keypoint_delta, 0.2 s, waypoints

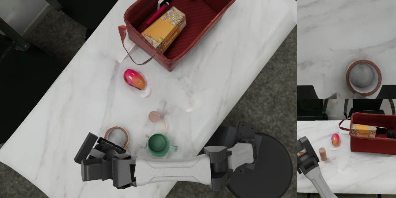R -129 838 -113, -41 89 18, 48 4 88, 34. Camera 944, 0 99 10, 100 0 0

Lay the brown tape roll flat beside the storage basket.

R492522497510505498515502506
